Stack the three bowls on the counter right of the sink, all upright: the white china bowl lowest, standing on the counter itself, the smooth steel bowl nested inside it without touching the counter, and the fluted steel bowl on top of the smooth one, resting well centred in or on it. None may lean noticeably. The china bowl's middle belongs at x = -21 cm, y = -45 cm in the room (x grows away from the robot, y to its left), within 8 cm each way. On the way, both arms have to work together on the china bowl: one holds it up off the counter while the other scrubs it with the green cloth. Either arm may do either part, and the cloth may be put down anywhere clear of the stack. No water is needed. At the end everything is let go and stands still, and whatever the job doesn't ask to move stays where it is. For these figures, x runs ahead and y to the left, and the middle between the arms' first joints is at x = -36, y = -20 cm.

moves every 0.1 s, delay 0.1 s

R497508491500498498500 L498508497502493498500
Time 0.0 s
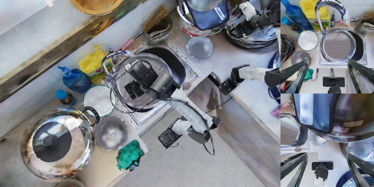C574 R616718393471588538577499563098 L493717324466586538577502563098

R495515483500496496500 L496516494504487496500
R492523475500495492500 L491524491507476493491
R491524471502495491500 L487525488510468492491
R491526473503496489500 L484526487513461491490
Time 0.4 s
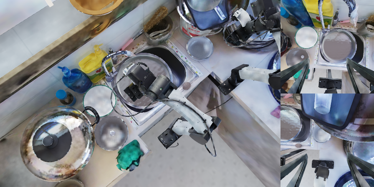C574 R612723386471590532570497571098 L491724323466587536568496573092

R492527477504499489500 L482528487514457490494
R490531482505500486495 L482530487514454488492
R487534486505500485495 L481532487513453487494
R479542489507496482486 L481532486513452487492
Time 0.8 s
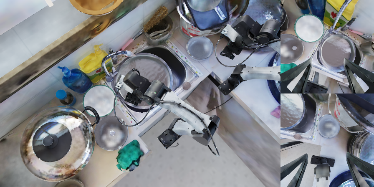C574 R605735373480594529556487582094 L485736319461587531527479594079

R472550491508492480488 L480534487513451487494
R466559500508487476474 L480535486513450487492
R463562510509484476479 L481534486513450487494
R467560517508483478476 L482532485513450488492
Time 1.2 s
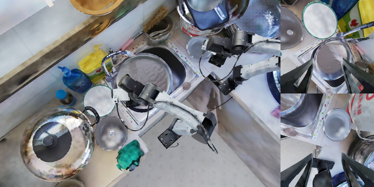C574 R594751370496595530541474588067 L481746316460589524484468593070

R475554519507482481485 L481531485513450489494
R486538518506486488489 L481533485513450489491
R494525517505490493500 L481535485513450489493
R500511513504494496500 L478540486513452489489
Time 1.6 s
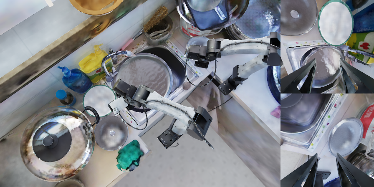C574 R583769374506594533523466591045 L476757312462591516439462570058

R503505510504497497500 L475543487513454490492
R504503507503498497500 L478535491510466494493
R504503506503499497500 L482525495507477498500
R504502506503499498500 L489512498504487500500
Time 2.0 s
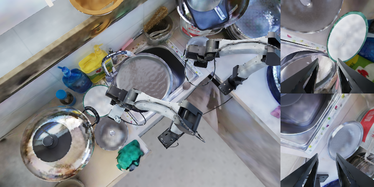C574 R583771376505594535519465592045 L469769310464593511414462535047

R504502505503499498500 L495506497501492500500
R503501504 L498504496500495499500
R502500503 L498504496499497500500
R501500502 L498503496
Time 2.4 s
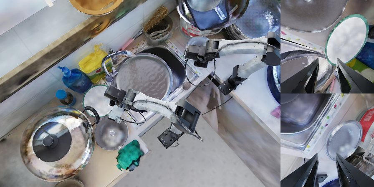C574 R584771377506593536518463591045 L467771311463592511412462527046

L498503496
L499503496
L499503497
L500501498
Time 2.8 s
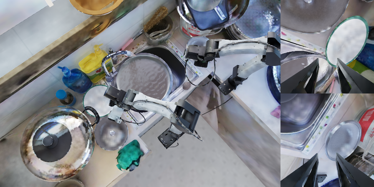C574 R584771377507593537517462591045 L467771310463592510412462526046

hold
hold
hold
R501506502 L498506498
R502512505 L496511497
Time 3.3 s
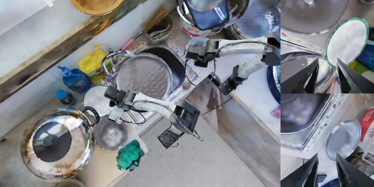C574 R584771377506593537518462591045 L467772309463592510412461526046

R505519507 L493520496
R506524509 L492526498
R506523508 L493525500
R505519506 L496521501500503498500
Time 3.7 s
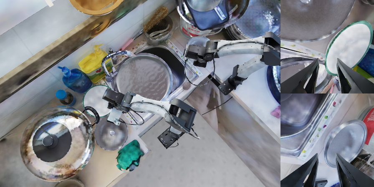C574 R584778380505592538519462590045 L463778308462592509411461524046

R503510503499499498488 L498511502500503499486
R502504501499499499488 L500505503501503499486
R500501500499499499462 L501501503501503500461
R500501499499500500467 L501501503501503500467
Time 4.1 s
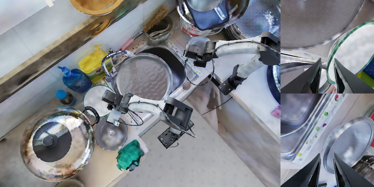C574 R586781382507593537518462591010 L462782308462592508411461524010

R499501499499500500490 L502501503501503499490
R500500500500500500493 L502501503501502499493
R500500500500500500493 L502501503501502499493
R500500500500500500493 L502501502501502499493
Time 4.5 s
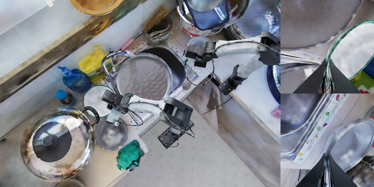C574 R586781381507593537518463591008 L462782308462592509412461525008

R500500500 L502501502
L502501502
L502501502
L502501501
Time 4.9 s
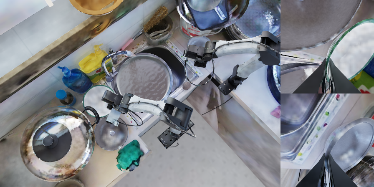C574 R586781381507593537518463591008 L462782308462592509412461526008

L501501501
L501501502
L502501502
L501501501
L501500501
hold
L501501501
R488487499501500503493 L499488502501500502493
R477475498502500505493 L497475503503500505493
R464471491502500506493 L496458502503500507493
R455472484502501507493 L496443501503499508493
R458485481501501506493 L497434499503500511493
R465496482501502505493 L494428498503502515493
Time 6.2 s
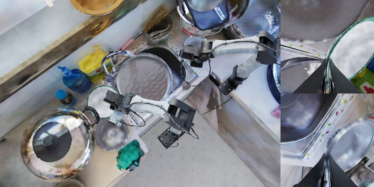C574 R577776378505593537517463591008 L469779307471595510409469528008

R483509487501503501493 L504434494502506516493
R497517490500503498493 L513442491501511515493
R500511494 L523449488501516514493
R501505495 L533457485499521512493
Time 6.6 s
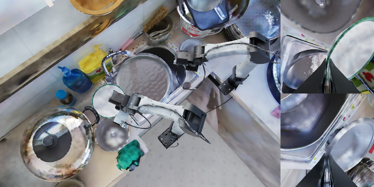C574 R573780375508593536517463591008 L478769304472595513411469534007

R499500496501500501514 L537462487499525512493
R498499496501500502513 L536461491500528513493
R498499496501500501526 L533463497501530514493
R499499497500500501517 L531468502501532513493
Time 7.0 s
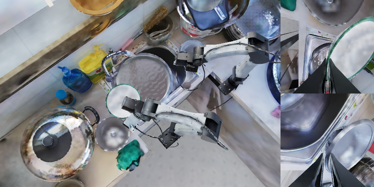C574 R573781374508593537518462591024 L496763299477595519422470554007

R491481497501500505508 L528473507501533512493
R484463496501500509500 L526476511502534511493
R482443489501497510500 L522479515503534511493
R482429485501494511500 L521481520504535511493
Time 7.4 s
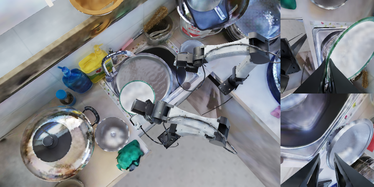C574 R573777372508593537517462591036 L508759299483595525442469576007

R493439481501480507500 L518484525504535509493
R502454481501467503500 L517487527504535507493
R505464483502455500500 L514486529505534507493
R505468485502447499500 L513483532506533508493
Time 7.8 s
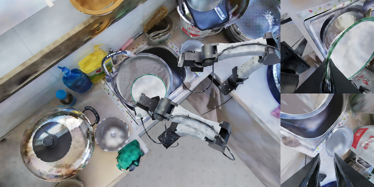C574 R572758366491592538496462592036 L516759305494595531477469592007

R507473485503443498505 L512478536507533509493
R504476483503440498505 L511473539509532510493
R502476480503438498500 L511472542510532509493
R502476478503437497500 L512471545511531509493
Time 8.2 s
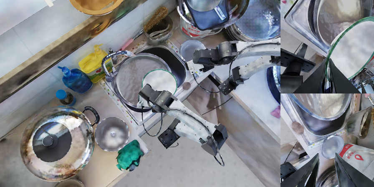C574 R574750363473590533456458579040 L522760313505595530506470595007

R500470477504437499500 L514473548512531507493
R497462477504437502500 L516474550512531506493
R497464478503441503500 L516477547512527505493
R499469477502443502500 L516479543512524505493
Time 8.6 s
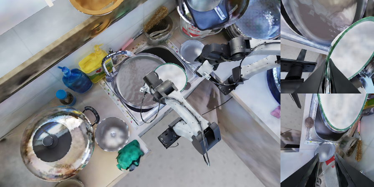C574 R574741359459590516417456534040 L530760325516595526540469586007

R503485478500452498500 L514482534510519503493
R502495481499460496500 L512485529509515502493
R500496485498473498500 L506482524510510502493
R497494489497483500500 L501478522511506503493
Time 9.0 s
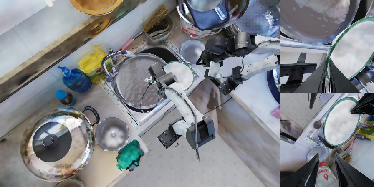C574 R575741355462592501408462499040 L535763329522595521553470579007

R497491493497490502500 L498476520512503503493
R497490495497494503500 L497476519512502503493
R497491496497496503500 L497476519512502503493
R497491496497497503500 L497476519512502503493
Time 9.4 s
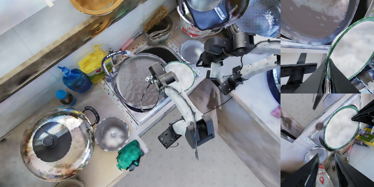C574 R575740354462592498408462494040 L535763330522595521554470579007

R498493496497497502500 L498478517511502503493
R499495497 L499483512508501502493
R499498499 L500489505504501501493
L500494502
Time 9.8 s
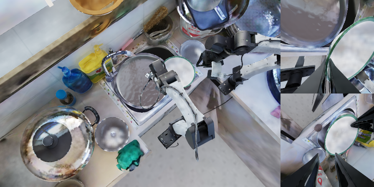C574 R575738353460591495409459492040 L534758334520593529556464575007

L500497500
hold
hold
hold
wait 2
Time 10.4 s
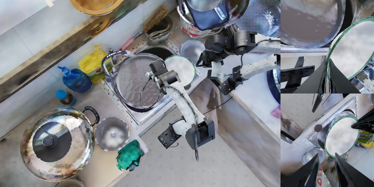C574 R575738353460591494409459492040 L534757335520593530556464574007

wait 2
R503515499500501497500
R505529498499501495500
R502544497499501494500
R500550495498500494500
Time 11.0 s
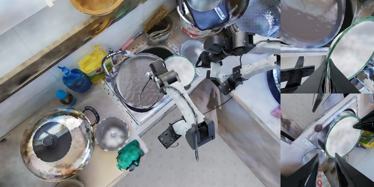C574 R574742353461592494408460492040 L534757335520593530556464574007

R497548495498501495500
R497547495498501493500
R499541494498500494500
R500534493499500495500
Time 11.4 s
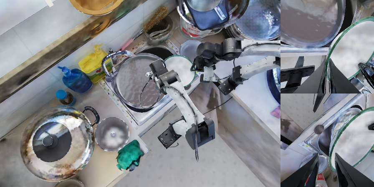C574 R571755353463593494407463494040 L534757335520593530556464574007

R498511494499500501488
R495492495500500505488
R497491497500500505466
R499492497500500504471
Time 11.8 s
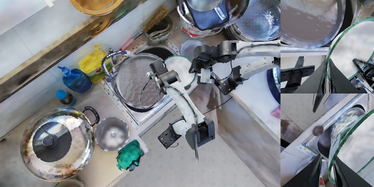C574 R568758353461592493408461493019 L535757335521593530557464574007

R503497498500501501492 L497501500
R504499498500501500493 L496502499
R504499498500501500493 L496502499
R504499498500501500493 L497502500
R503499498 L497502500
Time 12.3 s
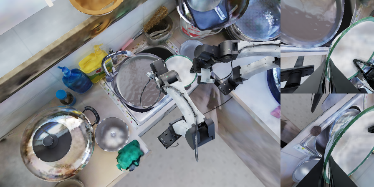C574 R568757352460591493409459492008 L535757335522593530557463573007

R503500498 L497502499
R502500498 L496502499
R502501499 L496502499
R502502499 L497503499
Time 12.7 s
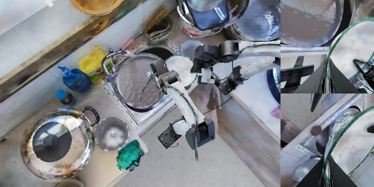C574 R568756352459591494409459493008 L536757335522593530557462573007

R501501499 L497502499
R502502499 L497502499
R501502499 L497502499
R501502499 L497502499
R501502499 L497502499
R501502499 L498502499
R501502499 L498502499499499501514
R501502499 L498502499499499501513
R501502500 L500502499500499500530
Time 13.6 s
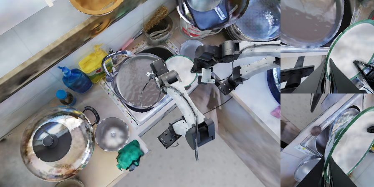C574 R571759352464593493407463495007 L533757335518593531557465574019

R490492501501499505494 L506502497499501497521
R487488501501498506494 L506492496499501497511
R490490501501498505494 L504483495499501497500
R492491501501499504494 L499464492
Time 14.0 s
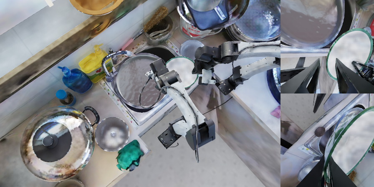C574 R571759352463593493407463495007 L533755334518594530557465575040

R492491501501499504494 L494450490501501499500
R493491500501499503494 L480455476503501508500
R495493500 L468468463503501516500
R498497500 L460494446498500520500
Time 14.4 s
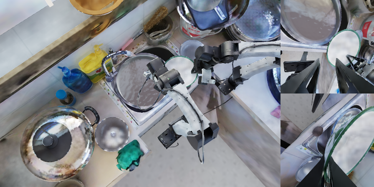C574 R569757352460592493409460494007 L528740328513594533554466577041

L455510438495501523500
L457519437492503521500
L461523441491505518500
L467522446492507514506
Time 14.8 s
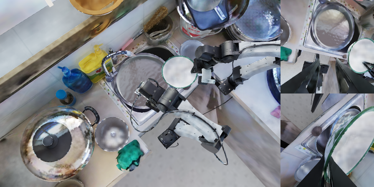C574 R569757352460591493409459494007 L512738308486594532551480584041

L473523448494509510507
L476527450495511505507
L478531452497512502500
L480532452500514500506
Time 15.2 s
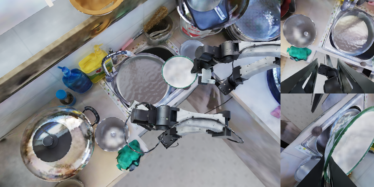C574 R569757352460591493409460494007 L498743284469593522547495588050

L481533450502514500505
L478527444501514503508
L475522439500514505506
L475522439500514505508
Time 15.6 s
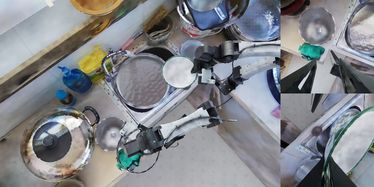C574 R569757352460591493409460494007 L491751264470593520547496588059

L475522440501513505506
L481518457501512504505
L485513472502510504500
L489505490502508504500
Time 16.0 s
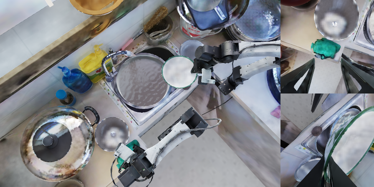C574 R569757352460591494409460494007 L484759242471594520552498585067

L492502499503506504500
L494501505504505503500
L494501505504504503500
L495501505504503502500
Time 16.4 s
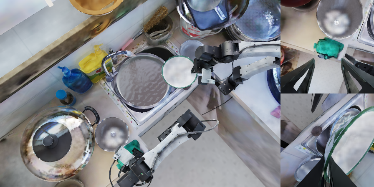C574 R569757352460591494409460494007 L484759240470593520554500584067

L495502506505503502500
L496502505504502502500
L497501504503502501500
L499500502
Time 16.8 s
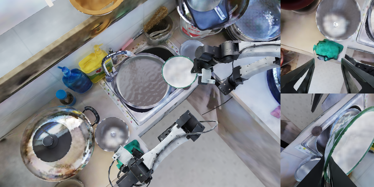C574 R569757352460591494409460494007 L482759242469592523556498583067

hold
hold
hold
hold
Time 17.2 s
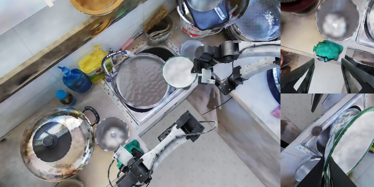C574 R569757352460591494409460494007 L482759242468592524557498582067

L504516502501499498500
L508531504503499496500
L509552502504499495500
L508565500504499494500
L507561502504499495500
